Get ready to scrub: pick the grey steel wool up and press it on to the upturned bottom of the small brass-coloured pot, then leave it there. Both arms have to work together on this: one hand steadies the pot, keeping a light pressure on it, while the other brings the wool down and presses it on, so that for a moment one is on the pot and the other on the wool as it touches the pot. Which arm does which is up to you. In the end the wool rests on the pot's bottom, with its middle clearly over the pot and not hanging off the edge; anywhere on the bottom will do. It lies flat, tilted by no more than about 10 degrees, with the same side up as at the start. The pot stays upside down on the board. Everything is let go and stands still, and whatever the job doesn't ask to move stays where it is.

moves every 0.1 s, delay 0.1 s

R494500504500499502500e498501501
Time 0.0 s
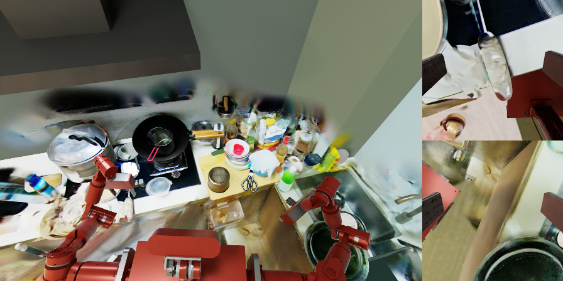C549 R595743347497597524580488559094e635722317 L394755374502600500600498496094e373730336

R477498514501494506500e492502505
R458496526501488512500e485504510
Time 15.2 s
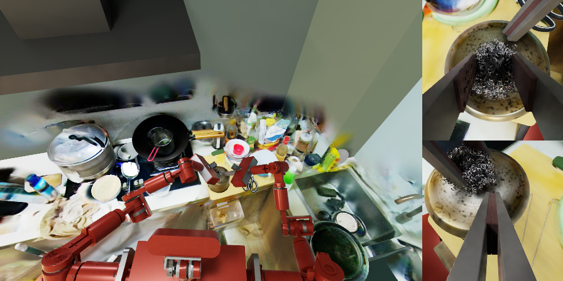C549 R524753404437571533547500589000e589737327 L515751404550581532554500416031e421710347

L501503500
L501502500
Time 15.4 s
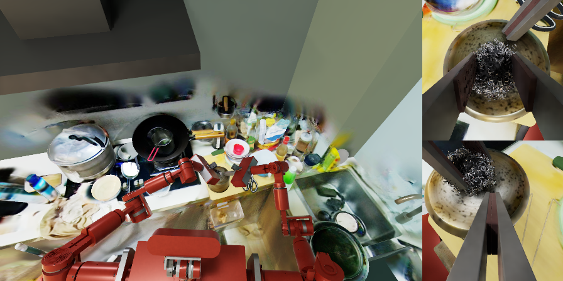C549 R524753404437571533547500589000e589737327 L515751404550581532554500416031e421710347

L500502500
L500503500
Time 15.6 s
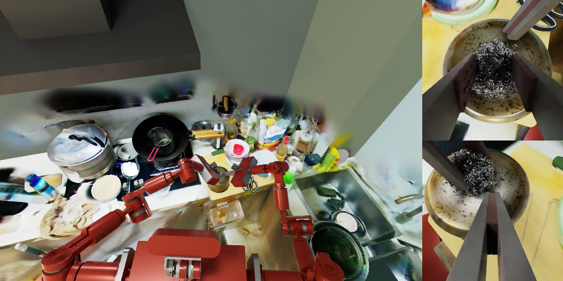C549 R524753404437571533547500589000e589737327 L515752404550581532554500416031e421710347

L500503500
L500503500
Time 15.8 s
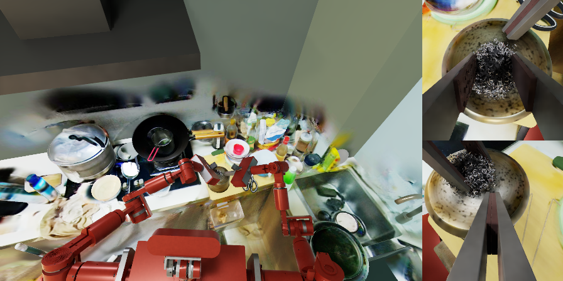C549 R524753404437571533547500589000e589737327 L515752404550581532554500416031e421710346

L500503499
L500503499
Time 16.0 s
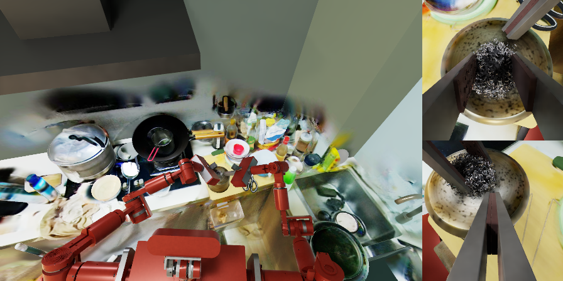C549 R524753404437571533547500589000e589737327 L515752404550580532554500416031e421711346

L500503500
L500503500
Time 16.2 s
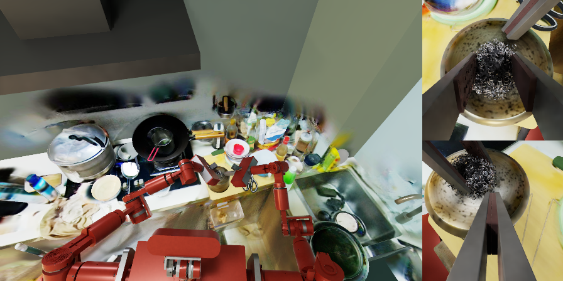C549 R524753404437571533547500589000e589737327 L515752404550580532554500416031e421711346

L499504500
L500500500
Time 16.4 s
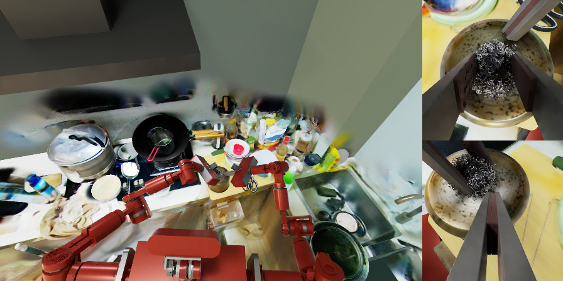C549 R524753404437571533547500589000e589737327 L515753404551580532554500416031e421711346

L500500500
L499502500
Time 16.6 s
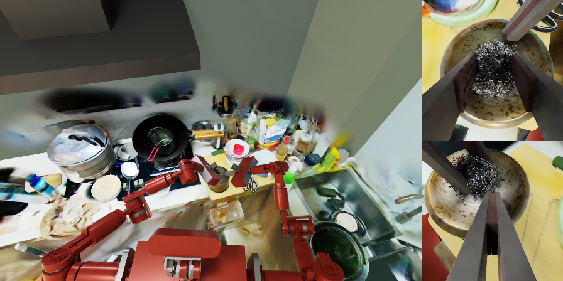C549 R524753404437571533547500589000e589737327 L515752404551580532554500416031e421711346

hold
hold
L499498500500500500514
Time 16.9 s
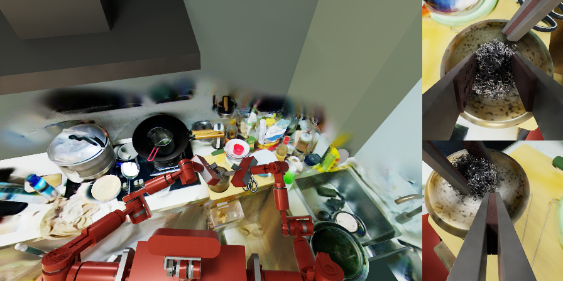C549 R524753404437571533547500589000e589737327 L515752404551580532554500416031e421711346

L499495500500500500512
L500496500500500500533
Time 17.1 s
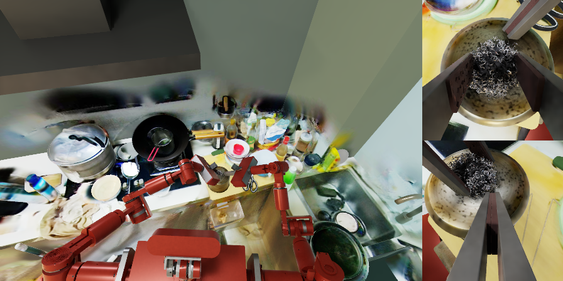C549 R524753404437571533547500589000e589737327 L515753404550580532554500416041e421711346

L500499500500500500529
L500500500500500500514
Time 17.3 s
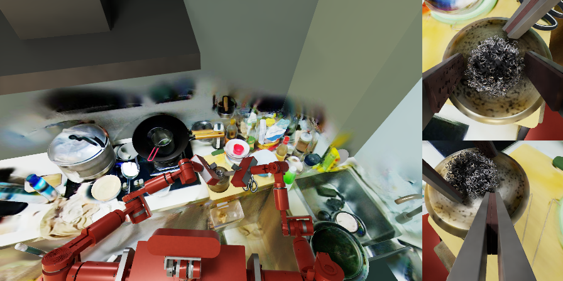C549 R524753404437571533547500589000e589737327 L515752404550580532554500416065e421711346

hold
hold
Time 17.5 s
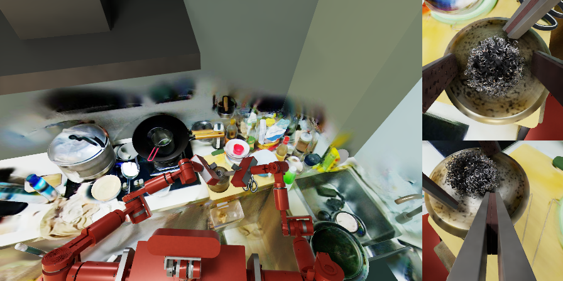C549 R524753404437571533547500589000e589737327 L515752404550580532554500416072e421711346

hold
R501492499 L499492499
R502484499 L498484498
R507474497 L494474496
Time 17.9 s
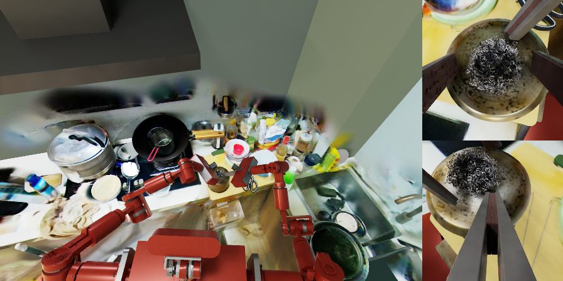C549 R524752404437571532546501589000e589736327 L514750403550581532554500416072e421710347

R512467495 L489468493
R517467494 L485468491
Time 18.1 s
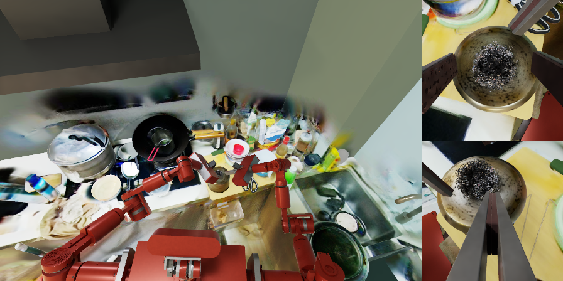C549 R526746403438571532546501589000e590734329 L513744402550581532554500416072e419708348

R519469492 L483470489
R516475493e502492505 L485476491
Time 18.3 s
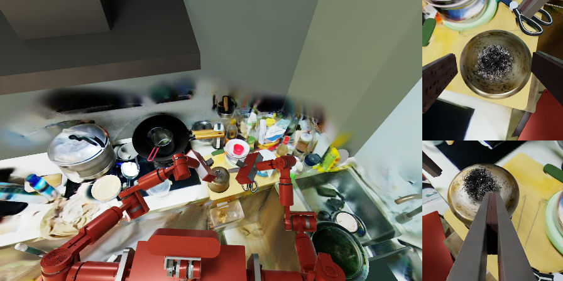C549 R529739401438571532546501589000e591731331 L509737400550581532554500416072e417706349

R512483494e499495503 L488483493
R506491497 L494492496
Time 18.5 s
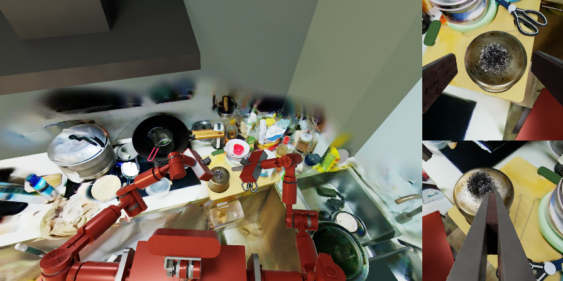C549 R533734400437571532546501589000e592729332 L506732398550580532554500416072e415705350

R502497500 L498499499
hold
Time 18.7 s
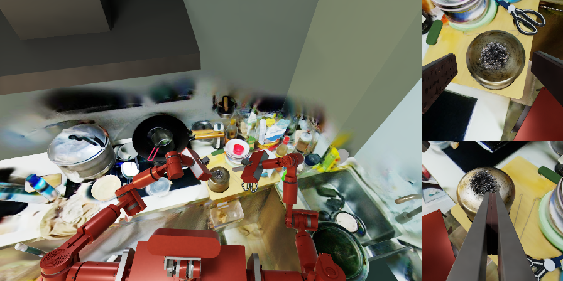C549 R533733399437571532546501589000e592729332 L505731398550580532554500416072e414704351

hold
hold
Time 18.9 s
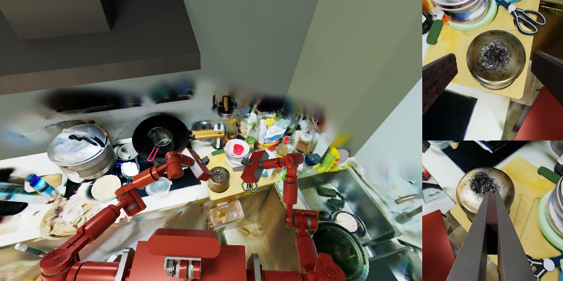C549 R533733399437571532546501589000e592729332 L505731398550580532554500416072e414704351

hold
hold
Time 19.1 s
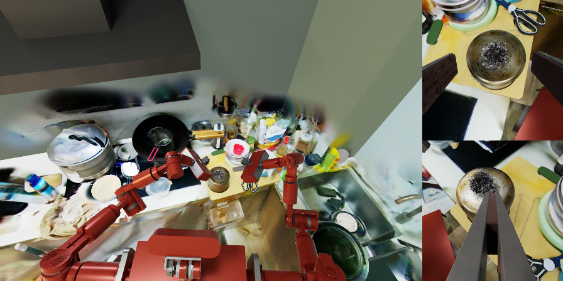C549 R533733399437571532546501589000e592729332 L505731398550580532554500416072e414704351

hold
hold
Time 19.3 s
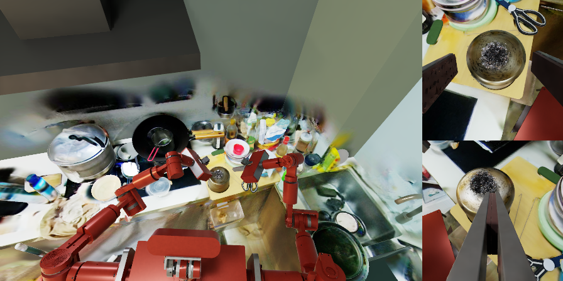C549 R533733399437571532546501589000e592729332 L505731398550580532554500416072e414704351

hold
hold
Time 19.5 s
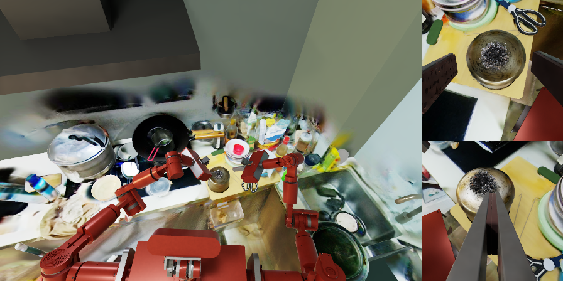C549 R533733399437571532546501589000e592729332 L505731398550580532554500416072e414704351

hold
hold
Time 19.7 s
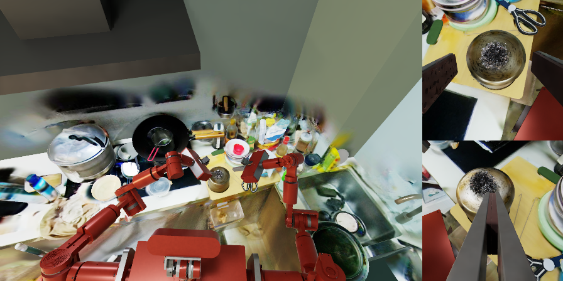C549 R533733399437571532546501589000e592729332 L505731398550580532554500416072e414704351

hold
hold
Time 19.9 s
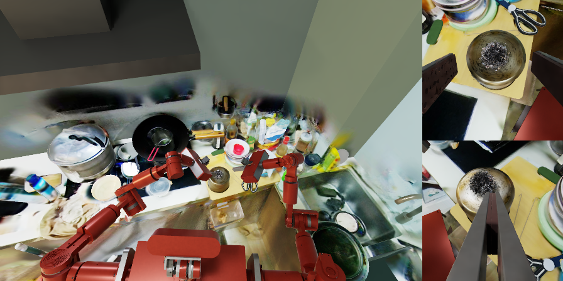C549 R533733399437571532546501589000e592729332 L505731398550580532554500416072e414704351

done
